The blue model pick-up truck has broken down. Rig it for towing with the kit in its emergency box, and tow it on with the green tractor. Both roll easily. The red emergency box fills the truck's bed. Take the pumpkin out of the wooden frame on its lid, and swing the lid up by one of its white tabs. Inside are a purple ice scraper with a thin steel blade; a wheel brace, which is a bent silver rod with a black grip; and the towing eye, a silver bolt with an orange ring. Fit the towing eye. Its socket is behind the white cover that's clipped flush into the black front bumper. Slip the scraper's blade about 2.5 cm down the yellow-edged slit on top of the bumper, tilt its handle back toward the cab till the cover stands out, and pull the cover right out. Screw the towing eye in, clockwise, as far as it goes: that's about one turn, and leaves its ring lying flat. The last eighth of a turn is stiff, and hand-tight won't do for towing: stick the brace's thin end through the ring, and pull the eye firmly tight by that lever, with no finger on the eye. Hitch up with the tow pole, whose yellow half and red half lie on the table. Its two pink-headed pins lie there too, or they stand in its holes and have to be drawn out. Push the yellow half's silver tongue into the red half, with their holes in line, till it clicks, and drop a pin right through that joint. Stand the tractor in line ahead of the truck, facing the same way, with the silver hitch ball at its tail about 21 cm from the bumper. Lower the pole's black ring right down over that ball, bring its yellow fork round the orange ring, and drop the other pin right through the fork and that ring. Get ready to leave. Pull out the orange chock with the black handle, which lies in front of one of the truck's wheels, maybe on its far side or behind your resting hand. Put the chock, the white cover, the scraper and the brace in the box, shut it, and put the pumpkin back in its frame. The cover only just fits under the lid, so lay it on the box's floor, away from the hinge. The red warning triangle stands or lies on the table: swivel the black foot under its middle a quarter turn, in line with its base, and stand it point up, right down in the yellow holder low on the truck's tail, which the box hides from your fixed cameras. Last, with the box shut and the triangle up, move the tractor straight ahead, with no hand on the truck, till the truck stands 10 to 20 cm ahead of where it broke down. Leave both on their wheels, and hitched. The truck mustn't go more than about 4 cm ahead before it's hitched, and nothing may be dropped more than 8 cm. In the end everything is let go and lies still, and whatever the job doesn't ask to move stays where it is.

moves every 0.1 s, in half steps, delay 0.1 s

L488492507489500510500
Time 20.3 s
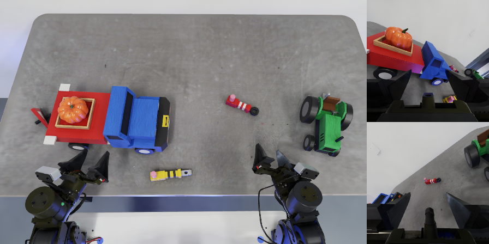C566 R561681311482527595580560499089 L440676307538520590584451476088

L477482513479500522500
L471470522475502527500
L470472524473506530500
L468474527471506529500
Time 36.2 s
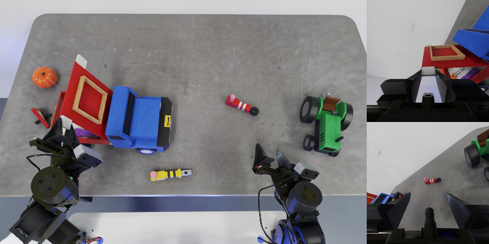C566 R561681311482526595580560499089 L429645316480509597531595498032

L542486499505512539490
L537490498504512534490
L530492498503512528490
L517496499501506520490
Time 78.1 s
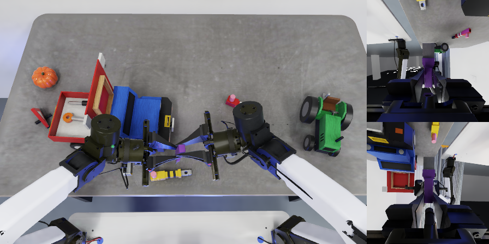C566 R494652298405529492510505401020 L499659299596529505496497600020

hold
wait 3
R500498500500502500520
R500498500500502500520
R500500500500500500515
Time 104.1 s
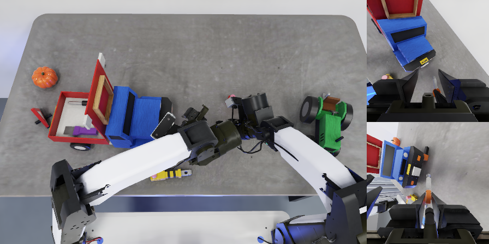C566 R517687321430570516571564529013 L496665323474575561558462572050

R489512498534466496490 L497532515471474479500
R489510498534466499490 L497536515470474480500
R488508497533464500490 L497538515472474481500
R487508498535464501490 L496540517470474483505
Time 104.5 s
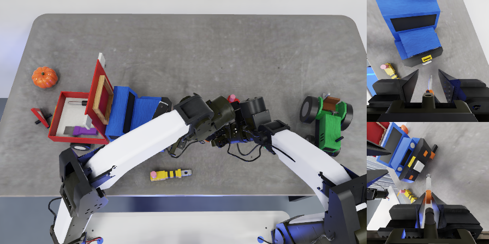C566 R517690320429569516566556551013 L495670326476587544541468585050

R488508497535464501490 L498540518470474483505
R488508497535464501490 L495544518469474482500
R488506497532466502490 L496544517469474485500
R489502498522476503490 L499530509479484491500
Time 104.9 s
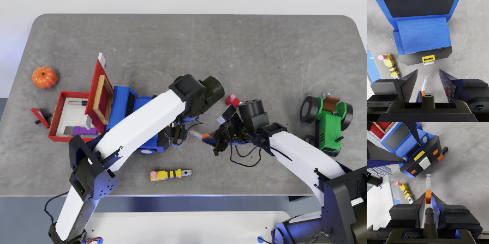C566 R515693319426566514551541575013 L494679331483596521520483596055

R489500498519480503490 L498526503483486493500
R489500498518480505490 L498524506483486493500
R489500498518480505490 L496528509483486493500
R489500498516484505490 L494524506484488495500
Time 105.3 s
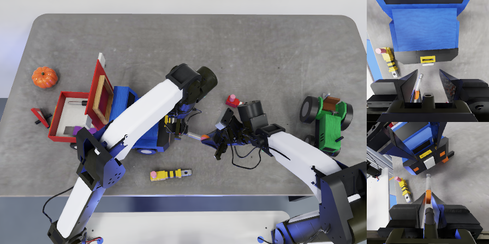C566 R514694319424564512541532585013 L494684333488599508509493599055

R493498500509490504490 L500512500491494496500
R491500499516482505490 L499506497
R488502497524474506490 L499504497
R486502496531468508490 L499504497
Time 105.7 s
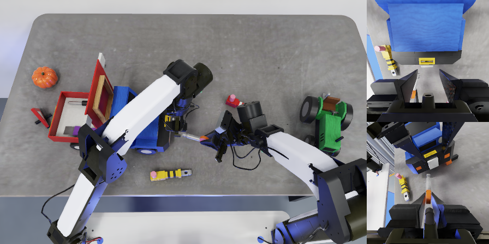C566 R513695319422562510533526591013 L494686334491599504506497600055

R488502497533466508490 L498504496
R488504497533466508490 L498504496
R488504497533466508490 L499504497
R491500496522476507490 L499504497
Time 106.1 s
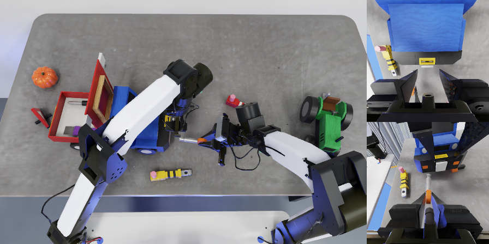C566 R512696318419558506513508599013 L494686334490599503505498600055

R494496498511488505490
R496494499505496503490
R496494499
R496494499
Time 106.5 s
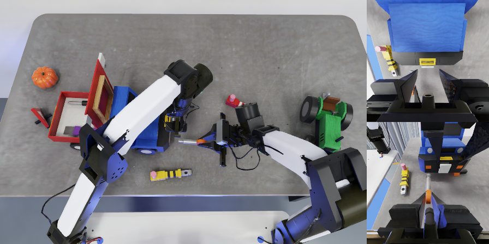C566 R511697318418557505507502600013 L494687334490599502505498600055

R497496501
R497496501
R497496501
hold
